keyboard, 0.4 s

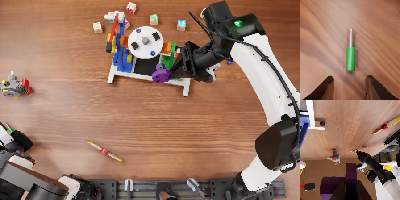R 57 656 279, -72 68 -15, 13 -8 -99, 12. L -474 854 131, -47 71 52, 74 -2 68, 36. Camera 886, -1 95 30, 100 1 0

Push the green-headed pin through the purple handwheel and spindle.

R> x12 L> a8 f10 w8 x5
